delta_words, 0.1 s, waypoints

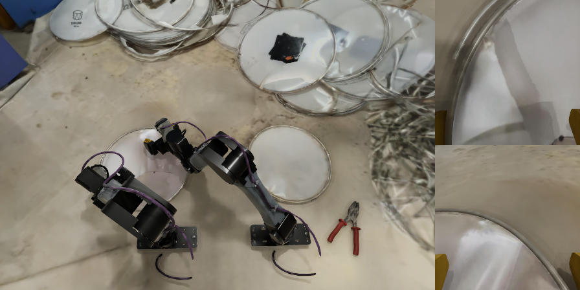R -229 937 534, -69 31 66, 71 12 69, 93. L -363 942 319, -23 86 45, 62 -23 75, 93. Camera 966, 1 89 46, 100 -1 0

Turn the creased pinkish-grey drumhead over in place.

R left 14 down 6 near 30 tipnear 7 ccw 5 tipright 2 L right 28 down 4 away 8 tipaway 2 cw 3 tipright 7 close 1
